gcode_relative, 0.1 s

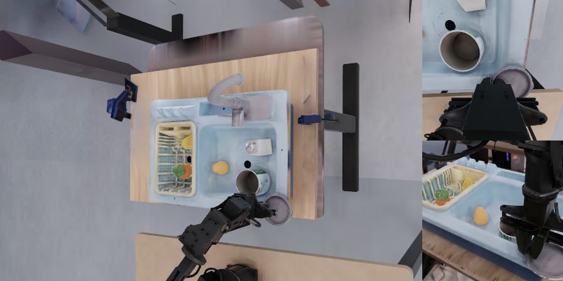R 209 -134 103, -2 -1 -100, -4 -100 1, 6. Camera 326 -515 820, 4 58 -82, -3 -82 -58

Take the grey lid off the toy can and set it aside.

G91 G1 X-0.3 Y-0.2 Z0.4 A0.0 B0.0 C0.0 S0.0
